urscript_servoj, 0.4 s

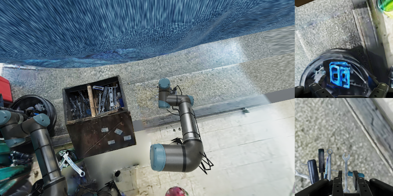R joints 56 -87 122 -123 -97 -73, 415 -473 96, -10 -8 -99, -62 78 0, 26. L joints 86 -62 66 -101 -80 -54, 730 440 263, 12 16 -98, -78 63 0, 87. Camera 220 -188 1347, 21 -12 -97, -53 -85 -1
servoj([0.9709, -1.5186, 2.1272, -2.1433, -1.6886, -1.2756]) # right
rq_move(181) # right
servoj([1.5090, -1.0801, 1.1542, -1.7579, -1.4046, -0.9407]) # left
rq_move(1) # left

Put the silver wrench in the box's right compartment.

servoj([0.9702, -1.5153, 2.1268, -2.1428, -1.6890, -1.2765]) # right
servoj([1.5065, -1.0876, 1.1537, -1.7546, -1.4026, -0.9471]) # left
rq_move(0) # left
